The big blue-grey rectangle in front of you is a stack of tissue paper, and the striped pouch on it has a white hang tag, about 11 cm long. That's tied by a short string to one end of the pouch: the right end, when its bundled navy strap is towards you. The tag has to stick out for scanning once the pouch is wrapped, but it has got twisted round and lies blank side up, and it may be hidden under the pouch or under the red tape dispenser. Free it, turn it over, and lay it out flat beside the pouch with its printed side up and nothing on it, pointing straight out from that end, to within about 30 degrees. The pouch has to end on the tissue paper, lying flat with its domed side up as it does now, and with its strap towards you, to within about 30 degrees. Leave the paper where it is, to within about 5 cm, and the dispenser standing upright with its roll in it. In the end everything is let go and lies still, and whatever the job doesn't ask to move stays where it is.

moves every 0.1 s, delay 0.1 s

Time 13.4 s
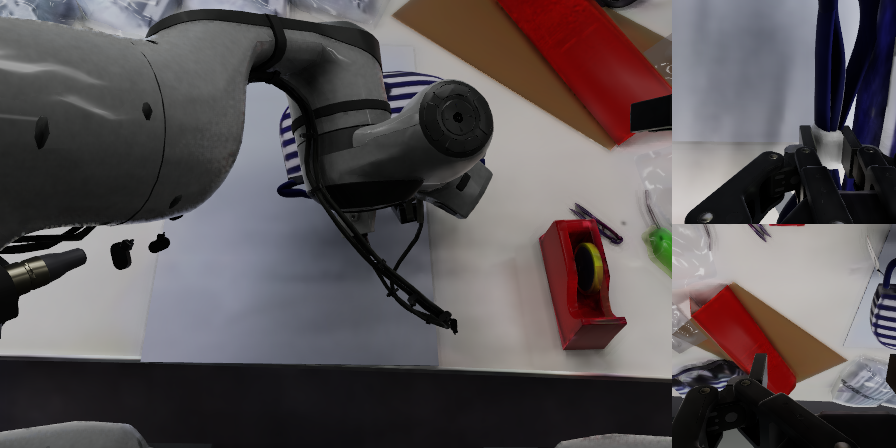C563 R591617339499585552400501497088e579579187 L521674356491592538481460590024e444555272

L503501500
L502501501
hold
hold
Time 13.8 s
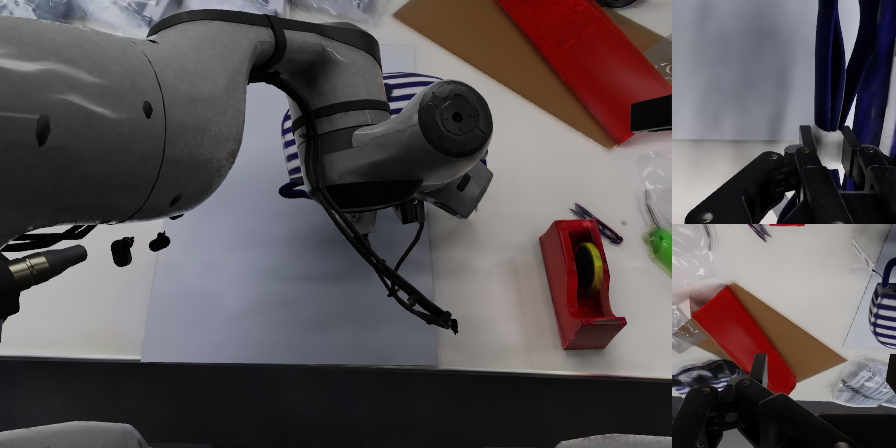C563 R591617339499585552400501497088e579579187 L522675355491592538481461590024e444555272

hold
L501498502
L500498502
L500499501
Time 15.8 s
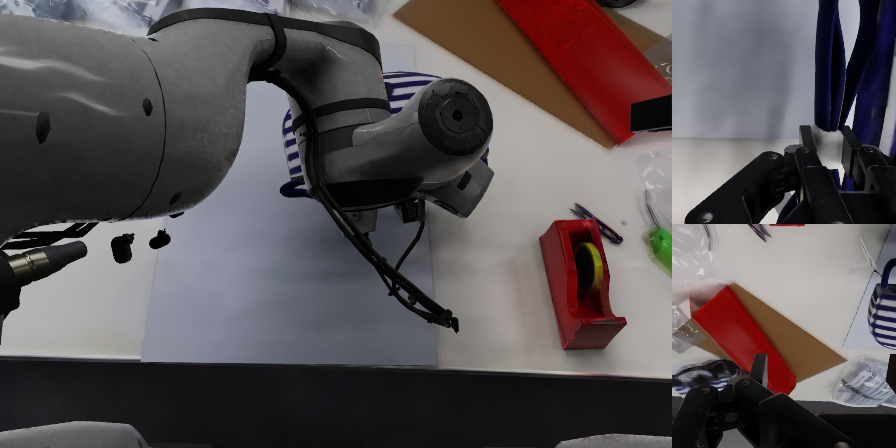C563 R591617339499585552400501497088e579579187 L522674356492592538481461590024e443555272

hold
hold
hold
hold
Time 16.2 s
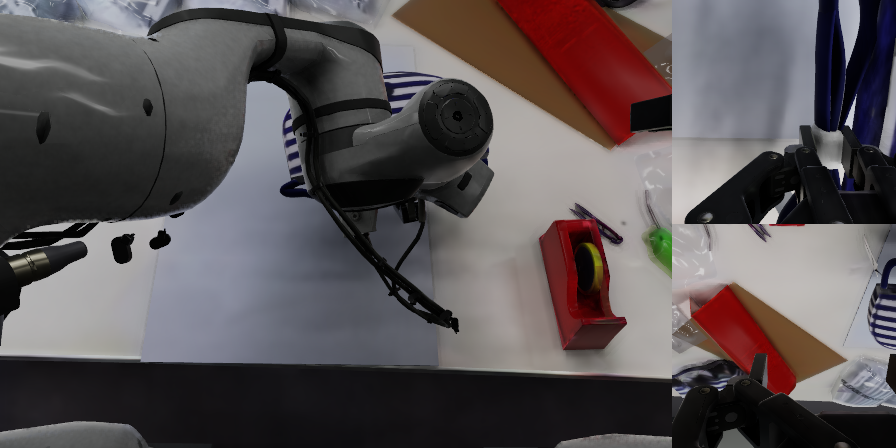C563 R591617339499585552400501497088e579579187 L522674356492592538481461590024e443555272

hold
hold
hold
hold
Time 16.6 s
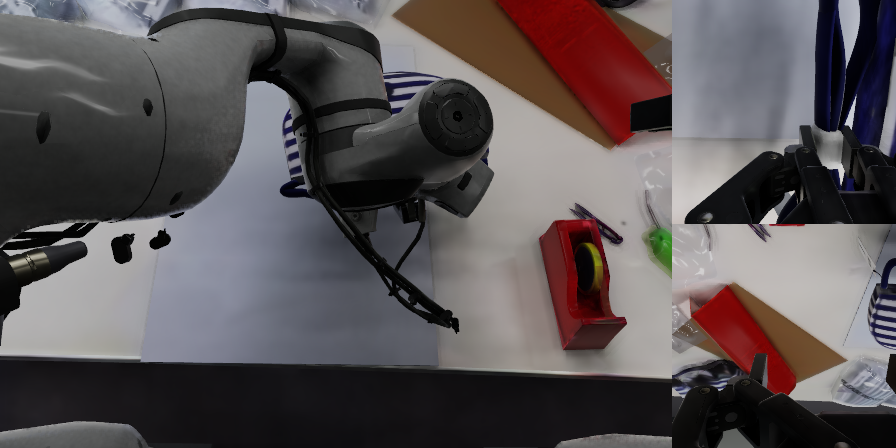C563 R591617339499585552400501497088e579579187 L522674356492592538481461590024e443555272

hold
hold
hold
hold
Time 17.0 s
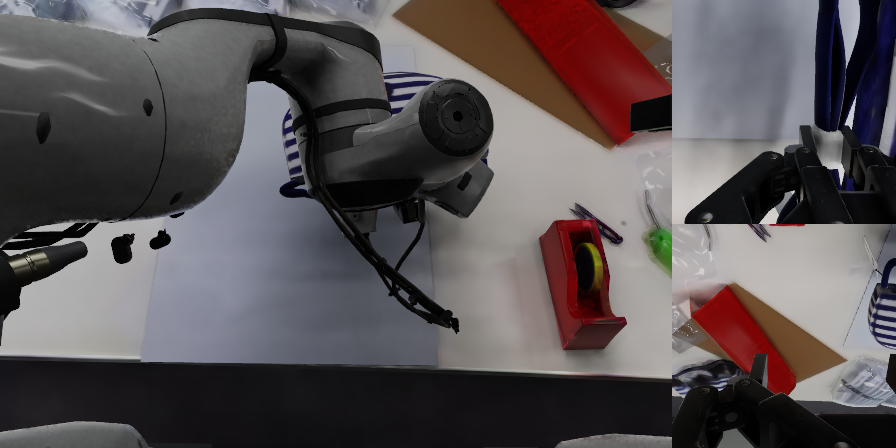C563 R591617339499585552400501497088e579579187 L522674356491592538481461590024e444555272

hold
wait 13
L486502496
L472505493
L460511490
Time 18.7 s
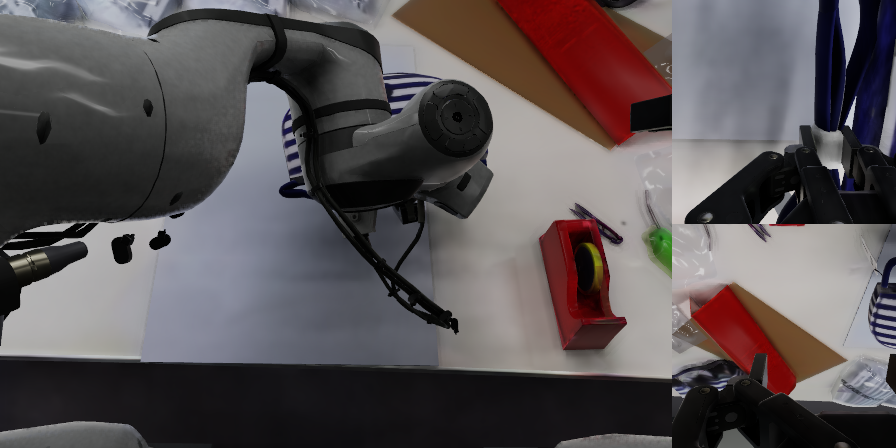C563 R591617339499585552400501497088e579579187 L520675355491592537480461590024e443555271

L453514489
L458511491
L457512491
L458513492
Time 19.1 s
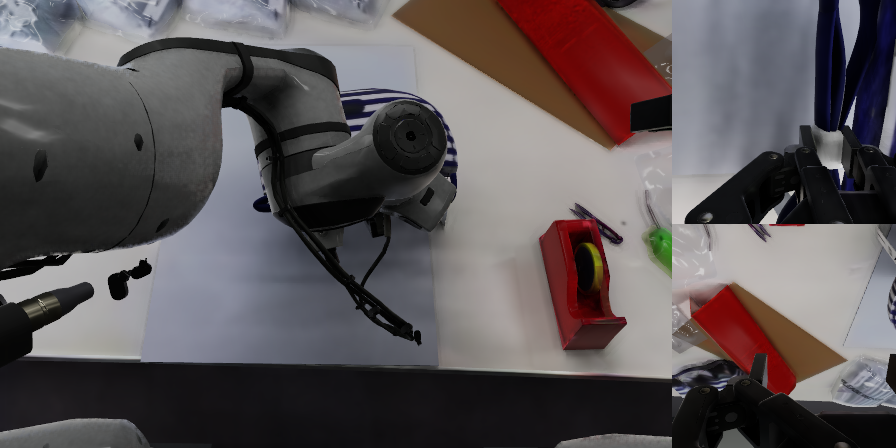C563 R591617339499585552400501497088e579579187 L510680352490593536480462590024e443554266

L463511494
L462515498
L461518501
L467516503
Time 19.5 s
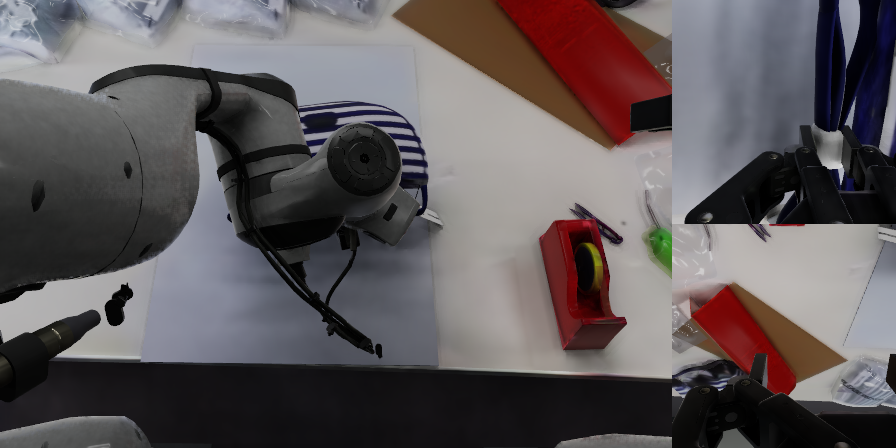C563 R591617339499585552400501497088e579579187 L498686351490592537481462590024e443553263

L467521506
L469525507
L477524507
L477528506498500496490
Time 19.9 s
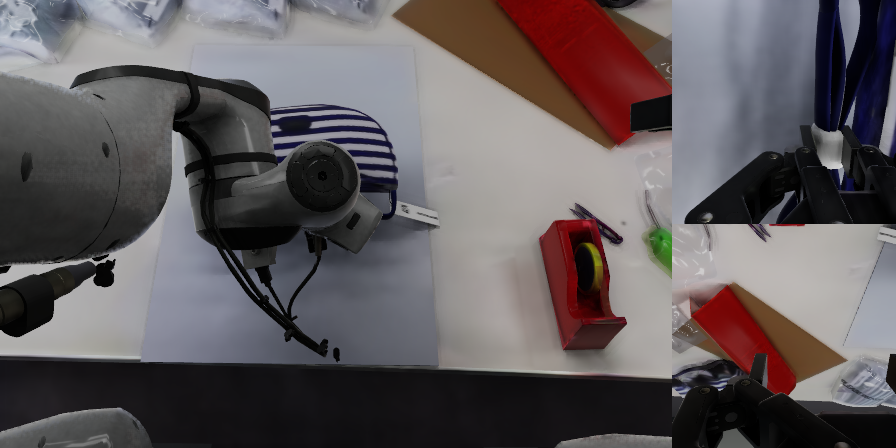C563 R591617339499585552400501497088e579579187 L487692353488591540482458589024e440553267

L476531505498500496490
L482525504498500495490
L481524504498500495490
L480522504498500495490
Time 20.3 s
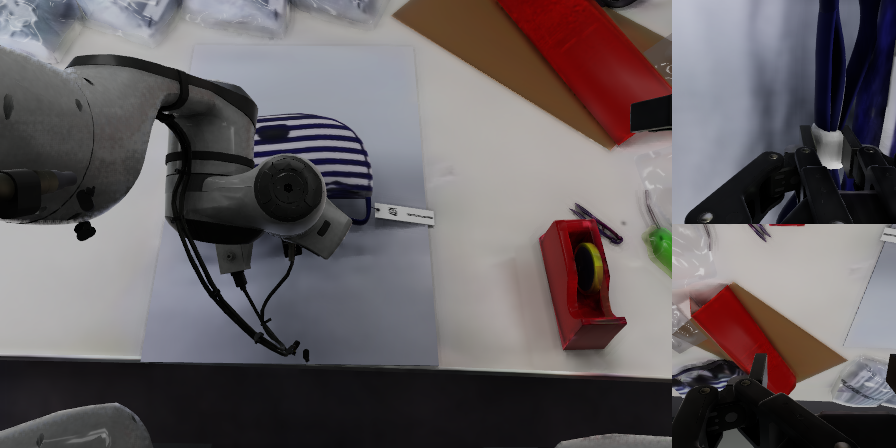C563 R591617339499585552400501497088e579579187 L478700354487591539482459590024e436555275

L486515504499500495490
L486515503499500495490
L488514502499501495490
L488513502499501496490
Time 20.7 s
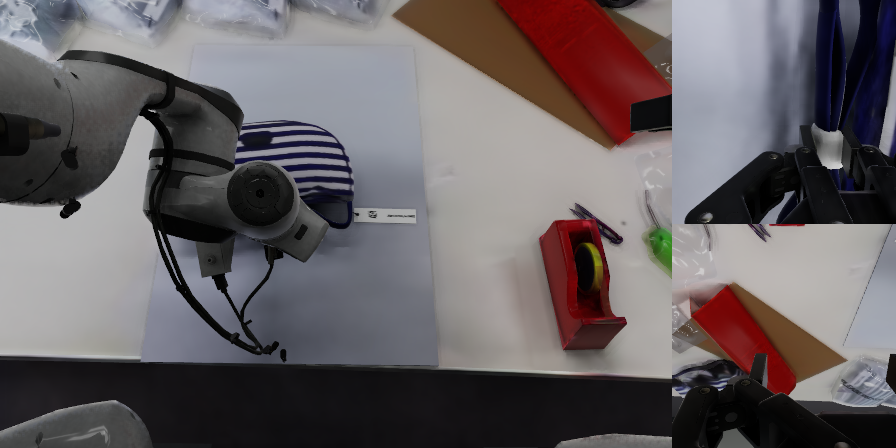C563 R591617339499585552400501497088e579579187 L470705356487591539482459589024e432557280

L492511501499501496490
L495510501499500495490
L498509500499500495490
L499508500498501495490
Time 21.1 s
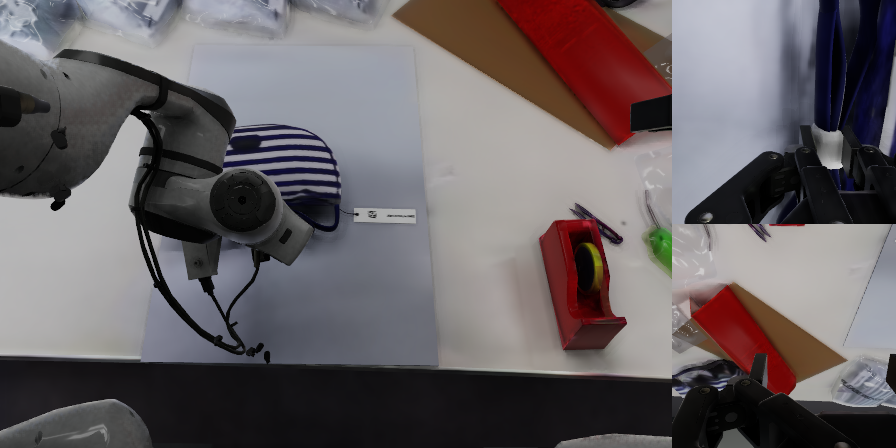C563 R591617339499585552400501497088e579579187 L465708356487591539482459589024e430558283

L500508500498501496490
L502506500498501496490
L503507499499500496490
L504508499499500496490
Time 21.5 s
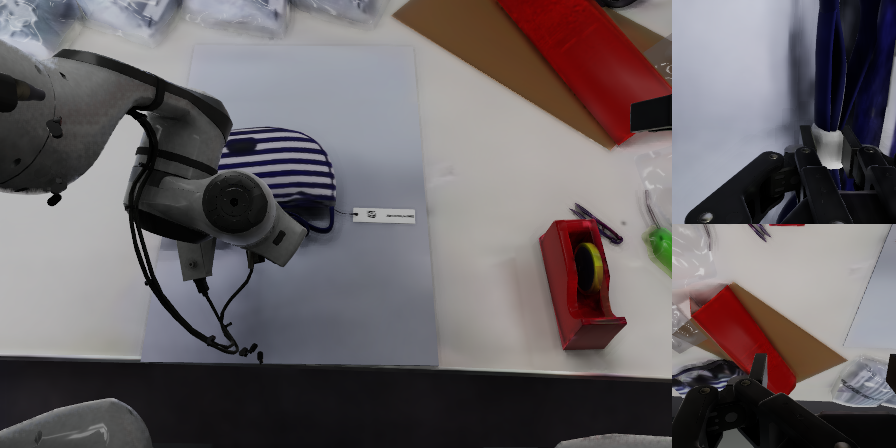C563 R591617339499585552400501497088e579579187 L464710356488591539482459590024e428559285

L504509499499500496490
L504507499499500496490
L504505500499500497490
L505503500499500497490
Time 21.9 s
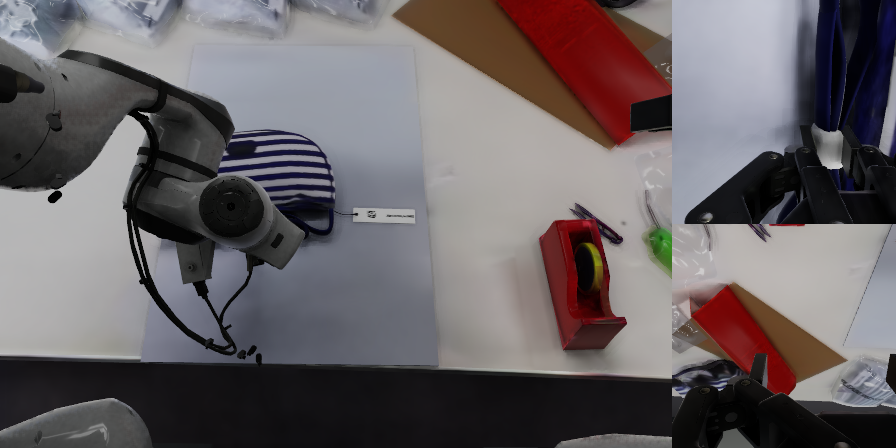C563 R591617339499585552400501497088e579579187 L464712356489591539481460589024e427560287

L505501500499500497490
L504501500
L504501499
L504501499
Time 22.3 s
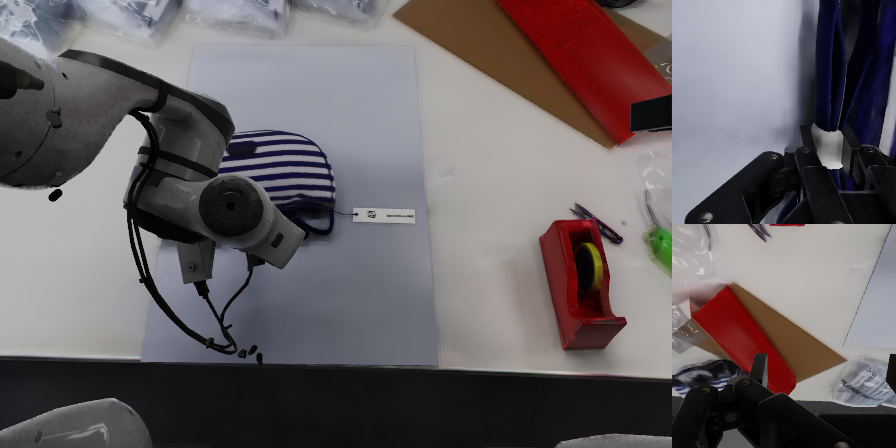C563 R591617339499585552400501497088e579579187 L464712356489591539481460589024e427560288

L504500499
L504500499
L503499499
L502499499
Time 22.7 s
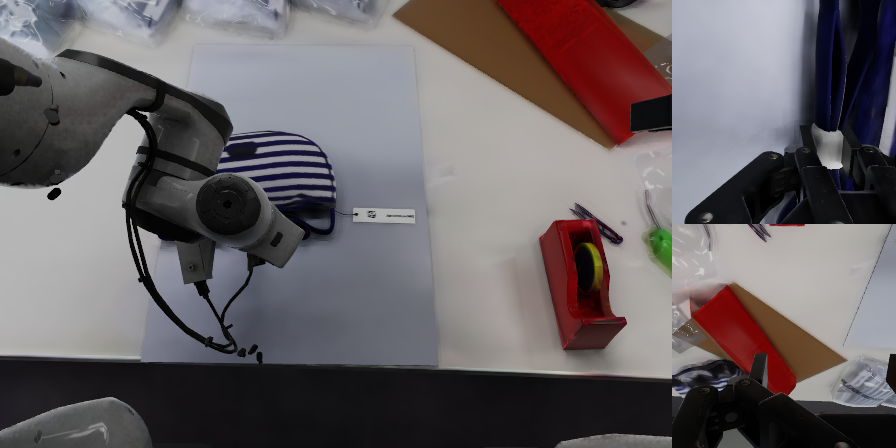C563 R591617339499585552400501497088e579579187 L464712356491592538480461590024e426561288

hold
hold
hold
hold
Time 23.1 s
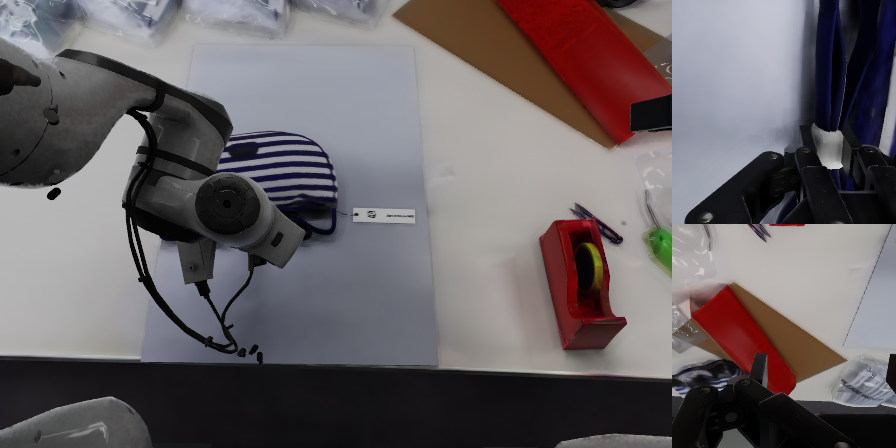C563 R591617339499585552400501497088e579579187 L465712356491592538480461590024e426561288

hold
hold
L499499498500501501514
L500499497500501501508
L500497495500501501512
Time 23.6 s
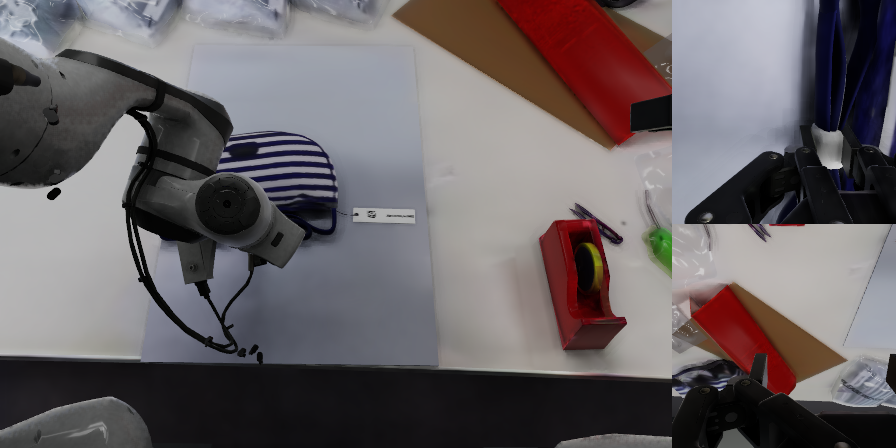C563 R591617339499585552400501497088e579579187 L465712356492592538480461590031e426561288

L500496494500500501505
L499491491500500501507
L498486489
L498474483499499501510
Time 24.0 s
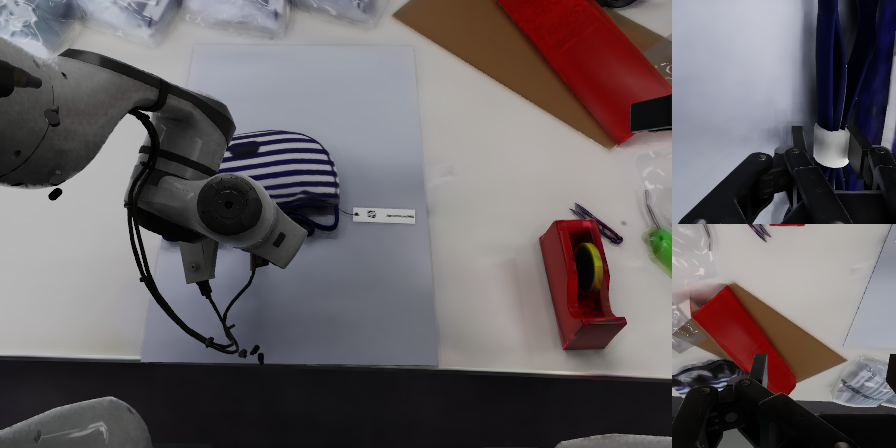C563 R591617339499585552400501497088e579579187 L467711356493592539481461590040e428559286

L498463478499499502506
L496451475500500502526
L494443472501500503521
L490439470502500504540
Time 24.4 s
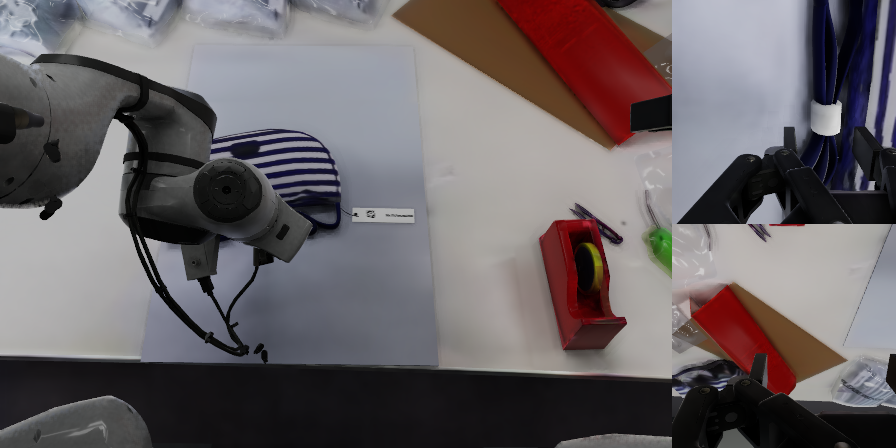C563 R591617339499585552400501497088e579579187 L470701352495593536479464591057e433555273

L489436468503500505532e519488374
L491448472503500504523e507494398
L492462476503500503514e497498423
L491478479501500502506
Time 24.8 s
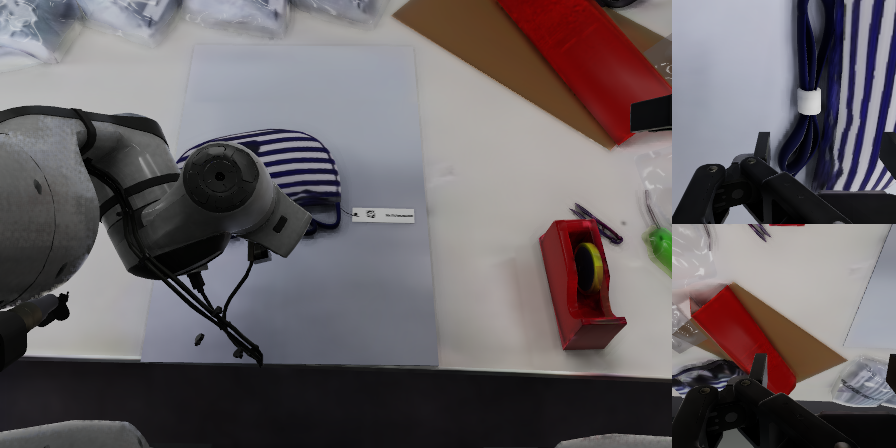C563 R591617339499585552400501497088e579579187 L470686349493592539480460590089e439552251

L490494483
L489503487497499502500
L490507489496499502500
L492508490496499501500
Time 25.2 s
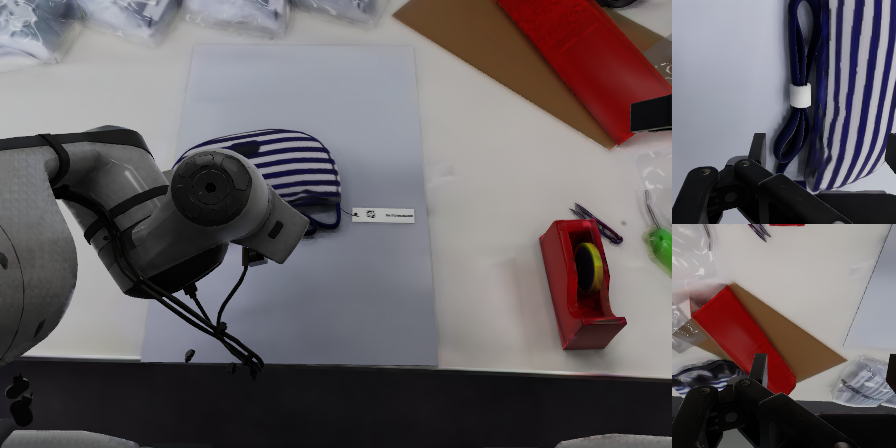C563 R591617339499585552400501497088e579579187 L469683347492591541481458589089e438552242

L494506492497499501500
L497504494
L499501497
hold
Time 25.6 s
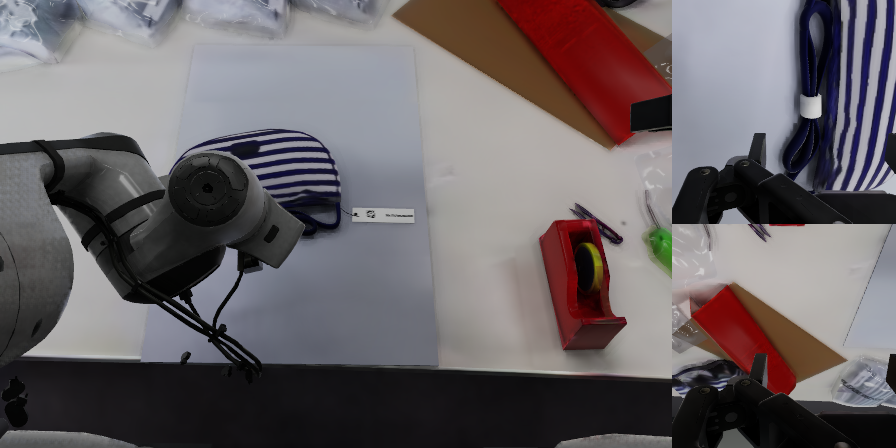C563 R591617339499585552400501497088e579579187 L467685344491592538481461590089e438551242

hold
L500499501
L500498502
L500499501
L500499501
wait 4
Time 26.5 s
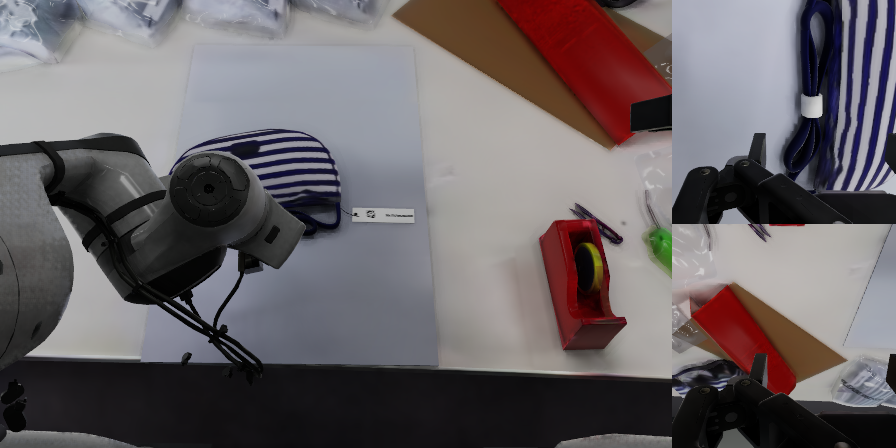C563 R591617339499585552400501497088e579579187 L467685344491592538481461590089e437551242

hold
hold
hold
hold
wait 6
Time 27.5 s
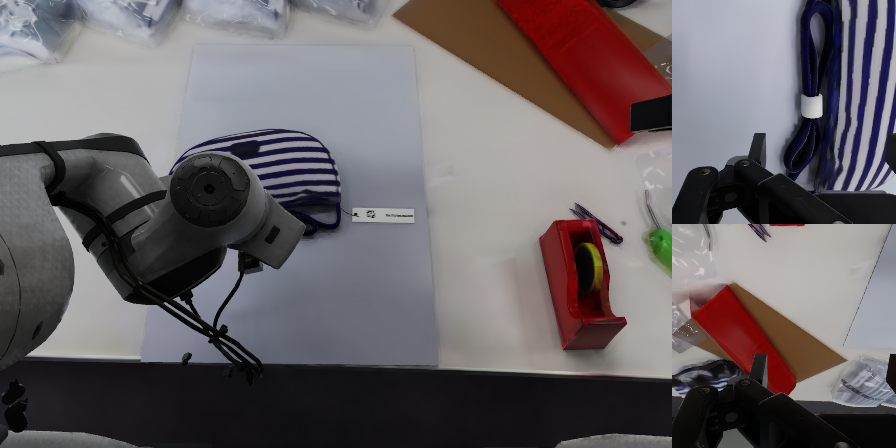C563 R591617339499585552400501497088e579579187 L467685344491592538481461590089e438551242

done
